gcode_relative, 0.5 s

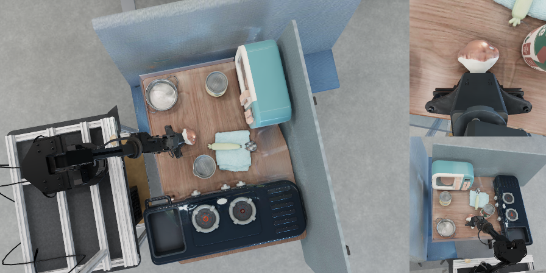R 269 27 18, 27 5 -96, 22 -98 1, 12. Camera 344 -18 964, 1 5 -100, 99 -16 0

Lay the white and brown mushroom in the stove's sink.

G91 G1 X-2.5 Y0.6 Z25.3 A-0.2 B-0.5 C0.0 S5.0
